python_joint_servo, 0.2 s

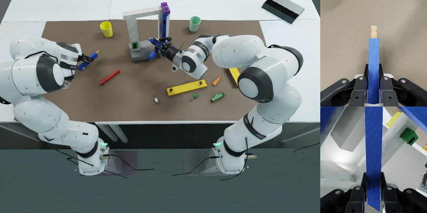R joints 16 7 18 -133 161 129 -28, 542 34 206, 66 75 0, -59 52 -62, 20. L joints -12 0 15 -142 -65 154 102, 540 451 53, 45 -32 -83, -59 -80 -1, 17. Camera -226 3 1034, 40 0 -92, -1 -100 0
right.servo_j([0.275, 0.117, 0.318, -2.316, 2.816, 2.248, -0.488])
right.gripper.move(0.020)
left.servo_j([-0.209, -0.007, 0.270, -2.484, -1.138, 2.696, 1.775])
left.gripper.move(0.017)

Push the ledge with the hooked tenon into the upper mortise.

right.servo_j([0.273, 0.121, 0.316, -2.315, 2.814, 2.246, -0.487])
right.gripper.move(0.000)
left.servo_j([-0.169, -0.201, 0.292, -2.543, -0.886, 2.627, 1.566])
left.gripper.move(0.000)
